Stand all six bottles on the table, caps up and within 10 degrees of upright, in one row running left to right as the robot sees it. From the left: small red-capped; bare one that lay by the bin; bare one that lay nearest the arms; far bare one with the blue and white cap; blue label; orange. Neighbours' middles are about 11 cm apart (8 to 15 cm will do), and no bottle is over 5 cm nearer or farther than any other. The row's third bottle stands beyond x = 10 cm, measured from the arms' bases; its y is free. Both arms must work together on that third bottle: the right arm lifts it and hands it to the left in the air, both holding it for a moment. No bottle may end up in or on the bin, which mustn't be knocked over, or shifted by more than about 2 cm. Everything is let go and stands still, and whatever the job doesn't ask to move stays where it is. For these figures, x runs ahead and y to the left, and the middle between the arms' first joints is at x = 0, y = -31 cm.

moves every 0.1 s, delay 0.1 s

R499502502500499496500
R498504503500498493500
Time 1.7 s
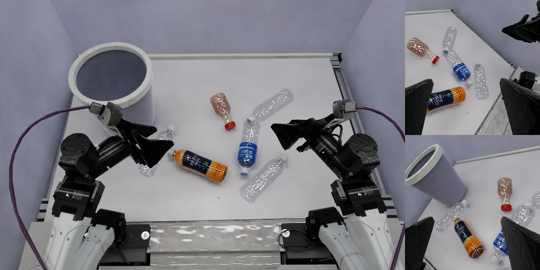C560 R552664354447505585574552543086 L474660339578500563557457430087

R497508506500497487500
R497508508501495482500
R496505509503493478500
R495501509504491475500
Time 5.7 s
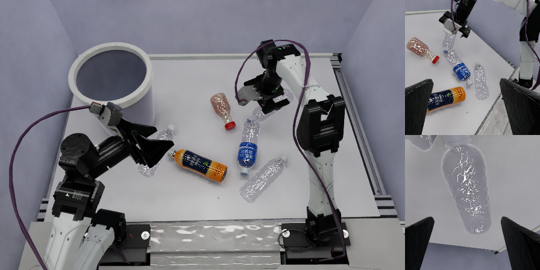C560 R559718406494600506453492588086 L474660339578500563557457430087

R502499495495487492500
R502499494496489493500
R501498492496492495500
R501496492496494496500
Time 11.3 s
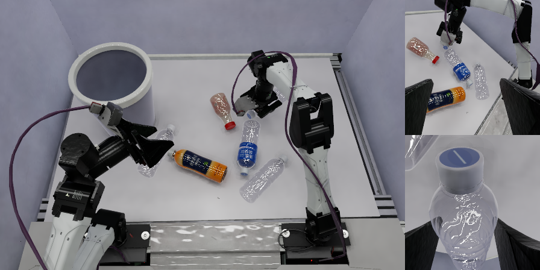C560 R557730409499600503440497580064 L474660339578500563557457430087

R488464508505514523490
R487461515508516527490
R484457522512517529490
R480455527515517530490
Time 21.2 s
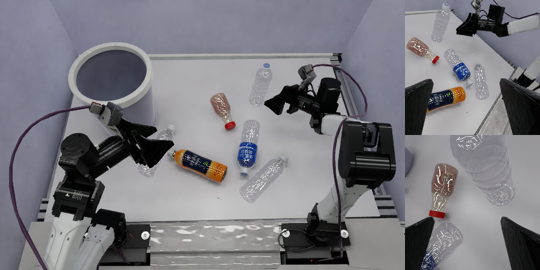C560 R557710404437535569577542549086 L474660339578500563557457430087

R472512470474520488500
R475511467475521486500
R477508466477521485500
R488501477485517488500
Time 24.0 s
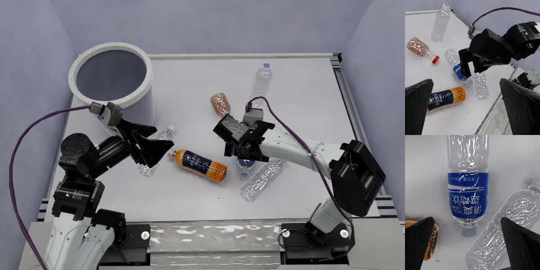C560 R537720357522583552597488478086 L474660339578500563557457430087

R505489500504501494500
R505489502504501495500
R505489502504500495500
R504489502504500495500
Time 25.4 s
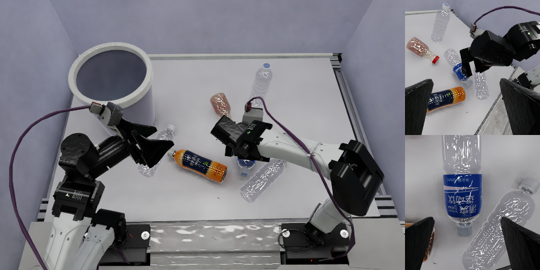C560 R538718357526580554596484477086 L474660339578500563557457430087

R501498501
R501498501
R501498501
R501498501
R501498501
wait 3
R500507504 L500500502498499500500
R499515508 L500501504497499500500
R499529513 L500502507494498500500
R501542517 L500502510492496500500
R503540514 L500499508493496499500
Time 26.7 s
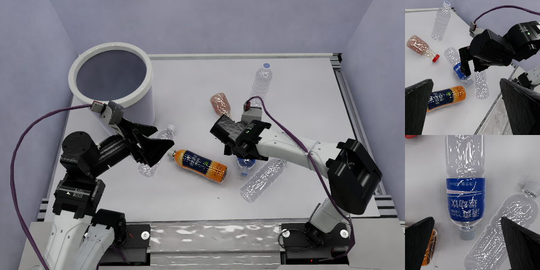C560 R538721360526579555596484477086 L474661340577504564558455432087

R505541512 L500497509493495499500
R503538512 L499497510491495499500
R504536510 L500498513489494499500
R504534508 L500500516486493499500
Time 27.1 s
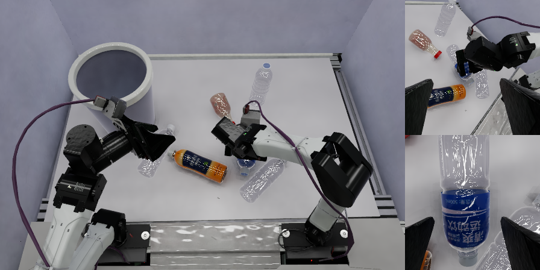C560 R540730363528579555596483477086 L474662343575508566560451437087

R501525505 L501503517485492500500
R500518502 L501503517484491500500
R500514499499499502464 L501503518484490500500
R502513497498500501464 L501504519484489501500
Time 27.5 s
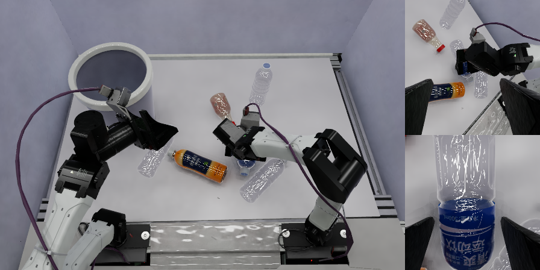C560 R540735365527578556596484477081 L475663348571518568564443448087

R503512496498500501474 L501505520484488502500
R503512496498500500485 L501506520484488502500
R503512496498500501485 L501506520485488503500
R503512496498500501485 L501508520485487503500
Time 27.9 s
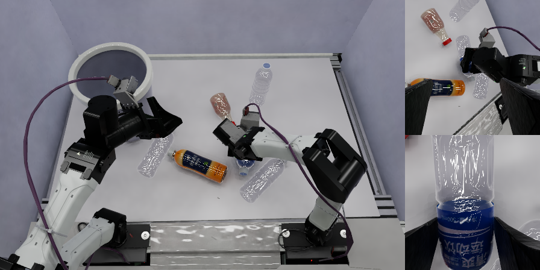C560 R540735366527578556596484477065 L477668356563534570570437467087

R503506496 L502506519486487504500
R502500496 L503506519486487504500
R501486496 L503508520486487505500
R500473497 L504510520487487506500
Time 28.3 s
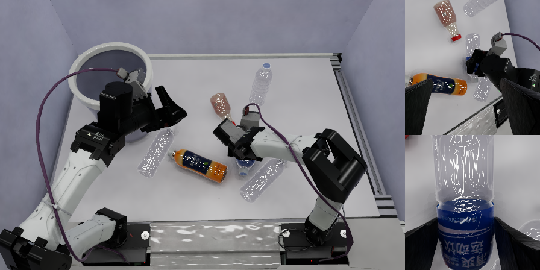C560 R540735366527578556596484477065 L479670361556546569575437481087

R499462501497505507490 L505511519487487507500
R498456506498511514490 L506512518488488508500
R502460508495516520490 L507512518489488508500
R506467507493518522490 L508513517490488509500
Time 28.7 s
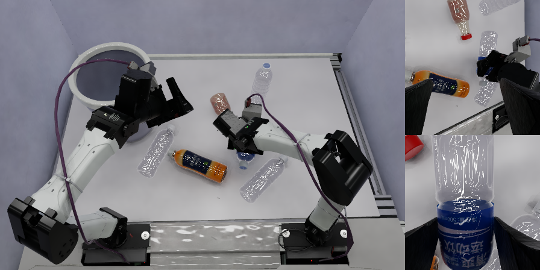C560 R539724368526579555595488472065 L483675367546559567581442496087

R508474507490518523490 L510515516491488510500
R507476508490518524490 L511515516491488510500
R506477510490517526490 L511516516492488511500
R506477512491517527490 L511517516493488512500
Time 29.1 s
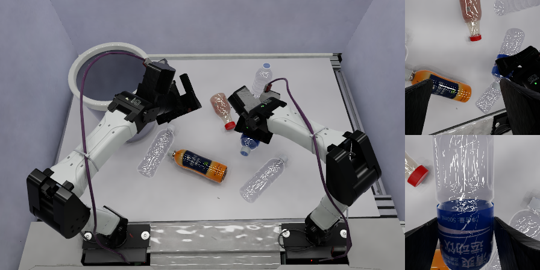C560 R544715374522586546589503454065 L488681372534569563586450508087

R507479514491517527490 L512518514495489513500
R507479516492516527490 L513518513496489513500
R508481519492516527490 L513519512497489513500
R509486520491516527490 L513518513498489513500
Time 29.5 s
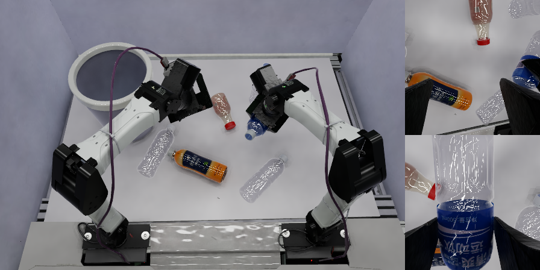C560 R550708381511591539575518437065 L495688377522577560591461516087

R511491522490515527490 L513518513499490514500
R511494522490515528490 L513519512500490514500
R512494523491515528490 L513519511502490514500
R511493524493515529490 L513519509503490514500
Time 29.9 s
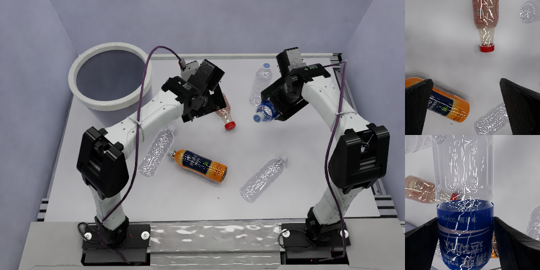C560 R559704390498595532554528421065 L503696381508581559594474522087

R511493525494515529490 L512518509504490514500
R512494526494515530490 L512517510505491514500
R512495527495515530490 L511516509507491514500
R512495529495515530490 L510516508507491514500
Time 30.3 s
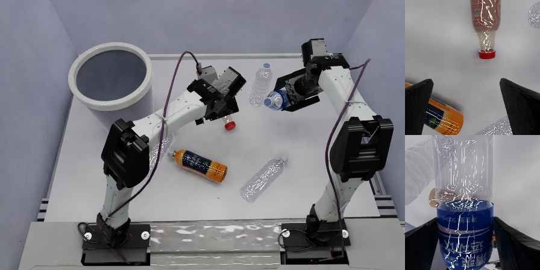C560 R567703399484594530532533411065 L511704384496580560595485526087

R511495528496514531490 L510515507508491513500
R510495529496514531490 L510514507509492513500
R508496529497514532490 L508513507510492512500
R507495530497515532490 L507512506510493512500
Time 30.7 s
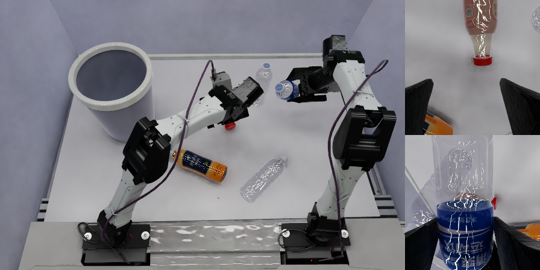C560 R575704408469590530508534406065 L518712385487575564595492529087

R504495531497514532490 L507510506510493511500
R502494533498514532490 L506509506510493510500
R497492526500510526490 L501503504509494508500
R495492523499510525490 L498502503508495508500
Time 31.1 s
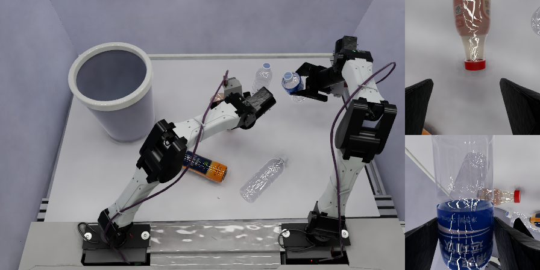C560 R579706415457585531488529405065 L523717386481571568595496531087

R494490522500509525490 L497500503508495508500
R495489523501508523490 L498499504508495507500
R497492522499508523490 L499501502507496507500
R497493519498508523490 L497501500506496507500
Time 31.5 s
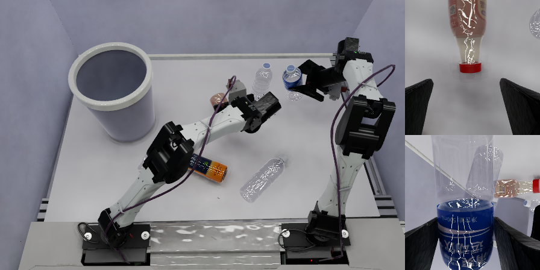C560 R579706420448579533475523406065 L525719387477567571594498533087

R496492517498507522490 L496498501506496506500
R495491513499506520490 L495496502506496505500
R495492512497507522490 L495496502506497506500
R495492512495508524490 L495497501506497506500
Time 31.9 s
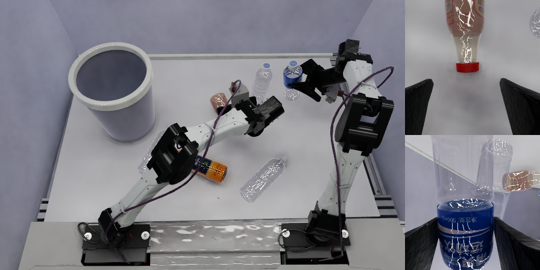C560 R579707424442574534463513408065 L526721387475565572594499534087

R496493510495507522490 L496497501505497505500
R496495508494506521490 L495497500505497505500
R496494506495505519490 L494495501505497505500
R495490504498503516490 L493494501504497505500
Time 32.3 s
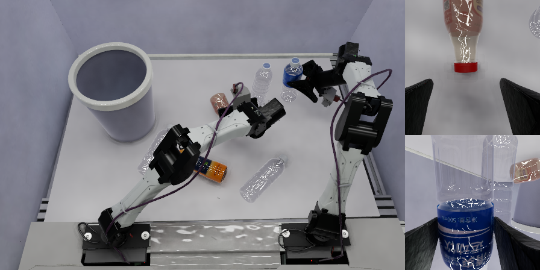C560 R579709426437570533456503410065 L527722387474563573594499534087

R495490503500501514490 L493494501504498505500
R496490502501500512490 L493494500503498504500
R496491502502499511490 L492494500503498505500
R496491502502499510490 L492494500503498505500
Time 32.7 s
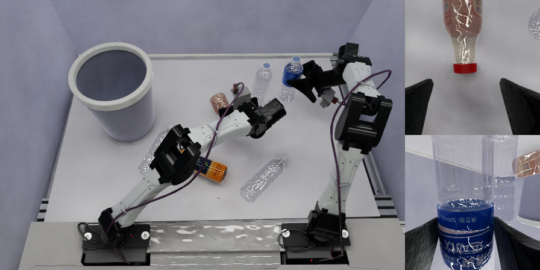C560 R579708426434568533453498412065 L527722388474563573594499534087

R496492502502499510490 L492494500503498505500
R496492502502499509490 L492494500503498505500
R496492502502499509490 L492494500503498505500
R496492502502499509490 L493495500503498504500
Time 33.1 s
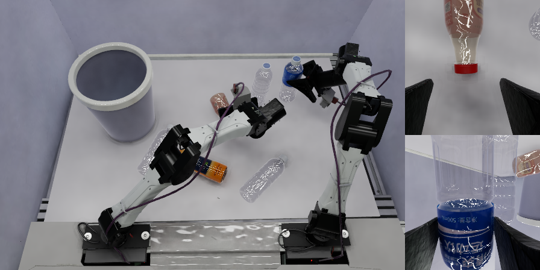C560 R579708426434568533453498412065 L527721388473562574594500535087

R496492502502499509490 L495497500502499503500
R496492502502499509490 L497499500
R496492502502499509490
R497493502502499507490
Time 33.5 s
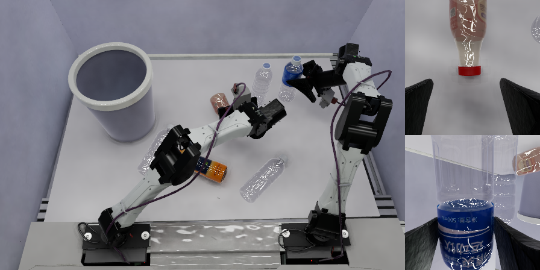C560 R579708426433566533453497412065 L526720388471560575594501535087

R497493501502499506490
R497493501502499504490
R497494500502499504490
R498495500502499503490
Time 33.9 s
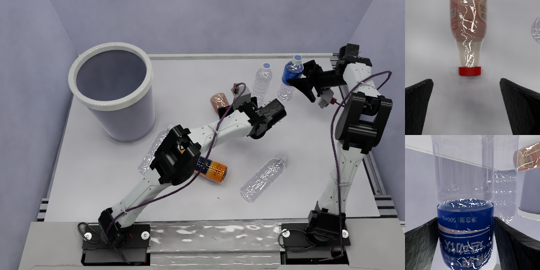C560 R578708427431564534453496412065 L526720388471560575593502535087

R498495500501499503490
R498495500501499503490
R498495499501499503490
R497496499501499503490
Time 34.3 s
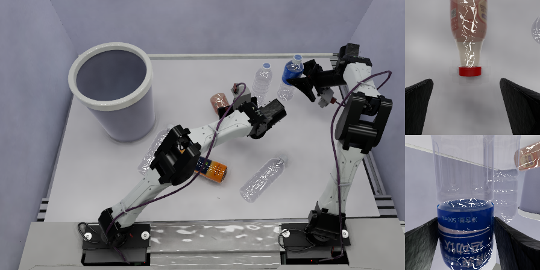C560 R578707427431564534453496412065 L526720388471560575593502536087

R498497498500499503490
R497497498500499503490
R497496498501499503490
R497496498501499503490
R499503497500499503490 L500509502
R500509496500499503490 L499517506
R502515496500499503490 L498529511
R502520494500499503490 L498535516
R501521493499499503490 L500533517
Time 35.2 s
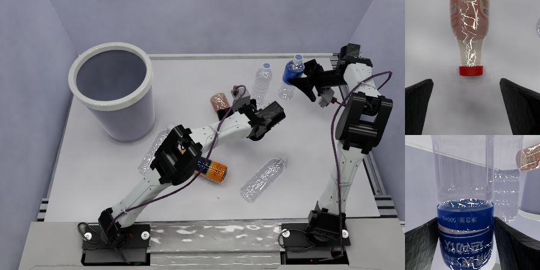C560 R579708428431563535452497412065 L525725387470560574593503535087

R499518494499498503490 L499527520
R497513495500498503490 L498520521502500497500
R496510495500498503490 L498516519502500497500
R496509495501498503490 L499514516
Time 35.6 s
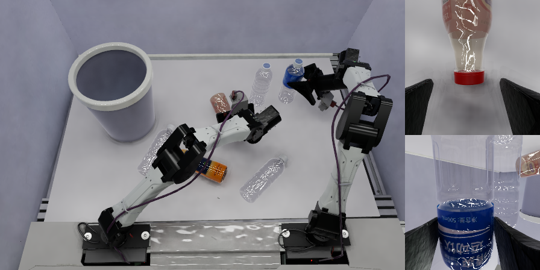C560 R580712427431563535452496412065 L524733390469560574593503536087

R496508494500498503490 L500512514
R496508494500498503490 L499511513
R496507494500498503490 L498512512
R495507494499498503490 L497512512
